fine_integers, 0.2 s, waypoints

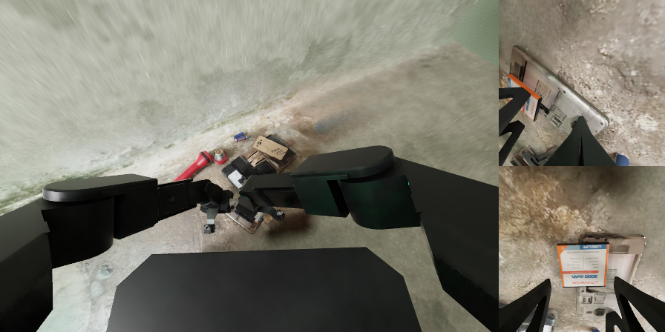R 468 9 31, 0 1 -100, -83 56 0, 65. L 474 90 20, -6 -42 -91, 12 90 -42, 0. Base. Camera 222 22 766, 49 -1 -87, -3 -100 -1
46816,870,3115,-14774,27654,137,6523,47397,9048,2004,-2044,-30326,6660,0,0,0,0

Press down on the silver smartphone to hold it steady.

46821,846,2859,-14774,27654,137,6594,47381,9063,2000,-2039,-30317,6647,0,-19,-12,6
